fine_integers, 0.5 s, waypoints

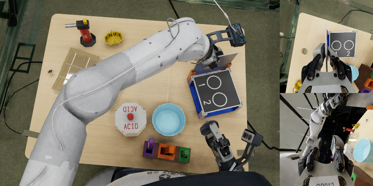R 294 -148 193, 78 49 40, 36 17 -92, 32. L 527 -175 161, 18 -56 -81, -95 -31 0, 4. Camera 125 50 1030, 29 2 -96, 8 -100 0
29429,-14767,19342,-10756,5581,-9326,3155,52738,-17457,16057,21745,-15801,6988,426

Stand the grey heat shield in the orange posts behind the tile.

29416,-14757,19330,-10771,5583,-9326,3220,52565,-17509,14627,21739,-15759,6928,0
